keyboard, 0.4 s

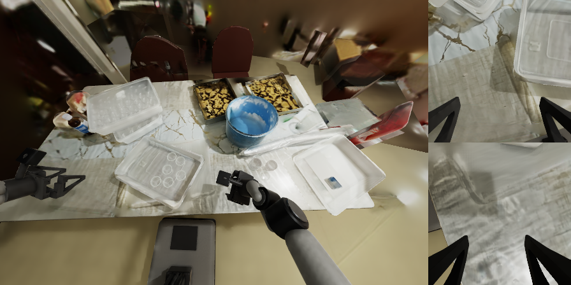R 56 520 62, -46 88 15, 30 0 95, 61. L -529 434 94, 16 85 51, 96 0 -28, 89. Base. Camera 621, -2 89 45, 100 2 0

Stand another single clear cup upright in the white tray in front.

R> d114 f2 s29 e1 l1
